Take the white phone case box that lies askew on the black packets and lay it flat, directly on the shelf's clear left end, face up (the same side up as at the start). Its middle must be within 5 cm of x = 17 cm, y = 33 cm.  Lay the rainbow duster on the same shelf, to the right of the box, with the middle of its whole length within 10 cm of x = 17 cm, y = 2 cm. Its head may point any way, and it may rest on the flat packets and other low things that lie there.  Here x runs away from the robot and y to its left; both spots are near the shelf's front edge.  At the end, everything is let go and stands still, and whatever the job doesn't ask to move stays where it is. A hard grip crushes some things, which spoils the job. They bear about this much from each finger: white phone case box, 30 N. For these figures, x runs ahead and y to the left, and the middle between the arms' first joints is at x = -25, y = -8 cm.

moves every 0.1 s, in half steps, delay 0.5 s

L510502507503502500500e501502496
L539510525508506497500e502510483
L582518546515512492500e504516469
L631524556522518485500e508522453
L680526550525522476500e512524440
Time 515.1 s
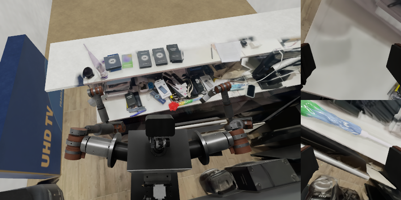C562 R617807416500596528577482562072e654781345 L391807409499596526576484563073e421788340

L722522528523522464500e514524432
L749514496518522454500e516522427
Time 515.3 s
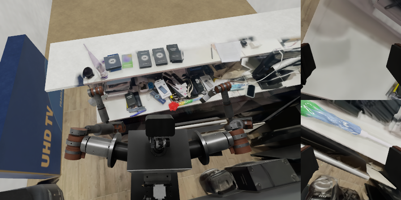C562 R617807416500596528577482562072e654781345 L394807411500596530577481561073e422788339

L755500466511522447500e517518429
L741488440504518446500e516514436
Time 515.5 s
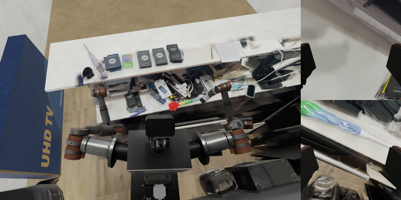C562 R617807416500596528577482562072e654781345 L412809420511591541579467552073e423791333

L704478430497514451500e515510443
L656478432493512461500e512506457
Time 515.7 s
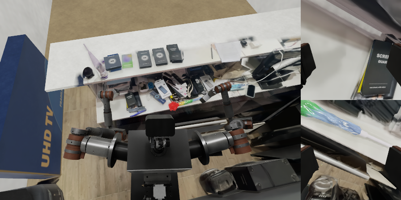C562 R617807416500596528577482562072e654781345 L437810423527584548576451542073e425793325

L589488454493508478500e505504474
L534500477497504492500e500502489
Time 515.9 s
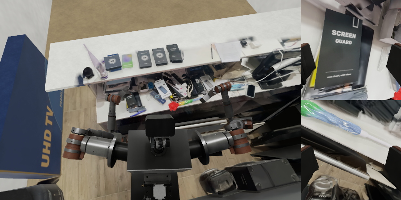C562 R617807416500596528577482562072e654781345 L458809421543576549570438536073e426795320

L505506491
L500508494
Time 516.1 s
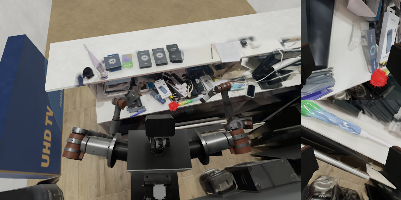C562 R617807416500596528577482562072e654781345 L484805413562564545556424533073e429796313

L500506497
L500506497
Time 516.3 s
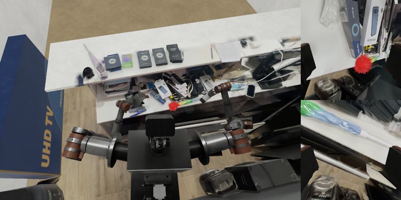C562 R617807416500596528577482562072e654781345 L492803409567560543551420532073e429796311

L500506494
L500504497
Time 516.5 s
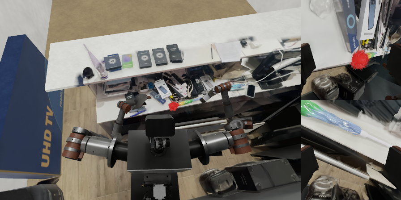C562 R617807416500596528577482562072e654781345 L492803409567560543551420533073e429796311

hold
hold
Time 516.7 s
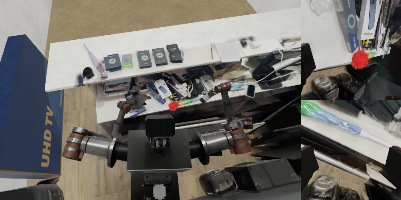C562 R617807416500596528577482562072e654781345 L492804409567560543551420533073e429796310

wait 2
L512500505500502500500e498500509
L542498517503508500500e491498533
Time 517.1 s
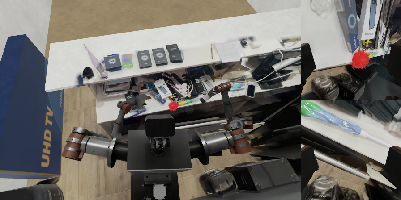C562 R617807416500596528577482562072e654781345 L492804409567560543551420533073e429796310

L576498532504512498500e484494561
L594504543506514500500e475488586
L597514549506514503500e471480602
L584524553504512504500e472470607
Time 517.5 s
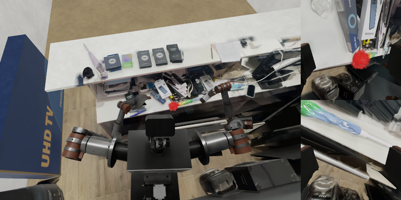C562 R617807416500596528577482562072e654781345 L492804409567561542551421533073e429796312

L560532558503508506500e472464604
L536536558502504507500e474462593
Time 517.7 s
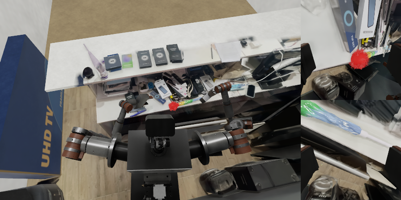C562 R617807416500596528577482562072e654781345 L503804413570559539552419529073e427795320

L515530552502502507500e480466572
L503520535500500506500e489476544
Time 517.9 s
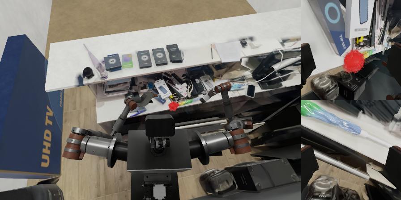C562 R617807416500596528577482562072e654781345 L514806418572559537553419525073e424793330

L499506516e495490517
hold
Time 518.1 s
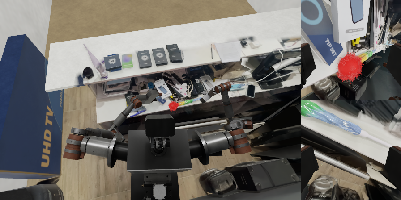C562 R617807416500596528577482562072e654781345 L519809423572559536555420523073e421790338

hold
hold
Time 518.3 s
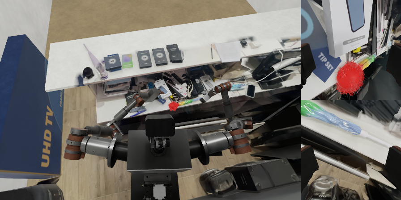C562 R617807416500596528577482562072e654781345 L521812428571561535557421522073e419787345

hold
L496500510e497496506
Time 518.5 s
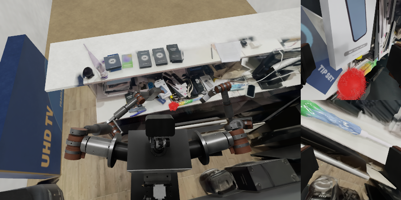C562 R617807416500596528577482562072e654781345 L521813430570562535558421523073e419785348

L488496527e496488519
L486494533e494486521
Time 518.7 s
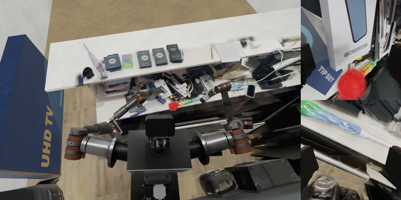C562 R617807416500596528577482562072e654781345 L521813430570562535558421523073e419785349

L492494520e496492513
L497498506
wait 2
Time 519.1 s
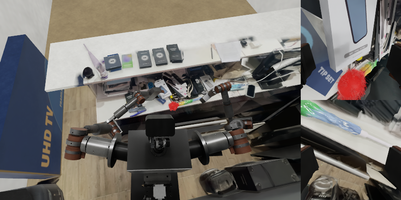C562 R617807416500596528577482562072e654781345 L520813433570562535558422523073e418784351

hold
L510508501493488496500
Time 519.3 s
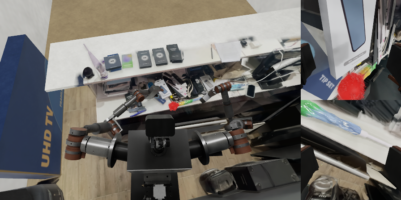C562 R617807416500596528577482562072e654781345 L519812435570562535558421523073e418783352

L520514505484478491500
L516510501490486493500e502498504
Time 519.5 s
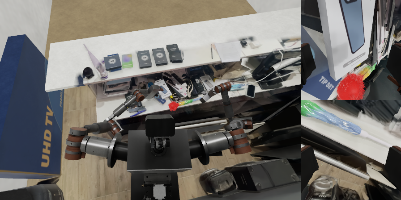C562 R617807416500596528577482562072e654781345 L519812435570562535558421523073e418783351

L512502508e484488526
L511500515
L513498518
L509498511e491484524
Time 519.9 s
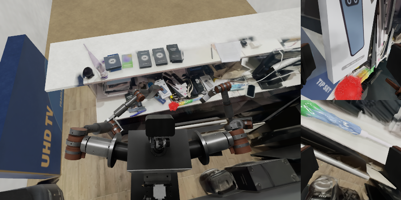C562 R617807416500596528577482562072e654781345 L521813436569562537553421532073e420783351

L507498510e484482529
L506498514
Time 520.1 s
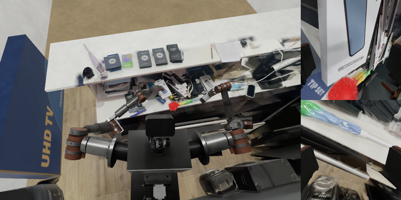C562 R617807416500596528577482562072e654781345 L522814436569561538552421534073e420782352

L510498512
L510498512
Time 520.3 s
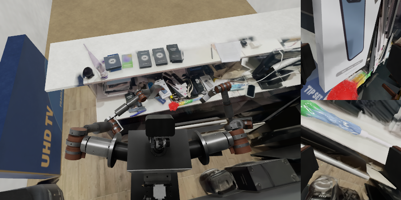C562 R617807416500596528577482562072e654781345 L524814438569561538551421534073e420780355

L507498510e492482523
L503498500499500499500e482486522
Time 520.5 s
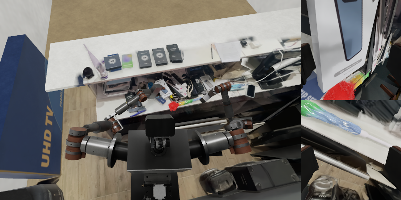C562 R617807416500596528577482562072e654781345 L525814439569561538552421533073e419778357

L500496494
L498496493499500499500
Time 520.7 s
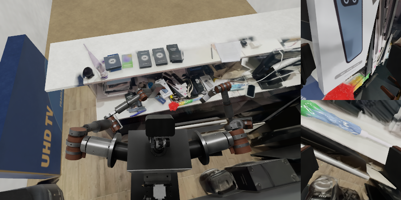C562 R617807416500596528577482562072e654781345 L526814441569562538552421534073e420777359

L500496492497500497500
L498498493e485494511
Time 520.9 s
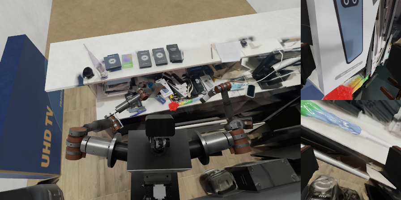C562 R617807416500596528577482562072e654781345 L527813441569561538551421534073e419776360

L498498493497500500500e484492515
L497498494497502500500
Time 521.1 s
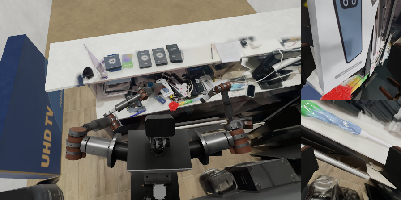C562 R617807416500596528577482562072e654781345 L527813441570561538551421534073e418775361

L498496496
L498498496
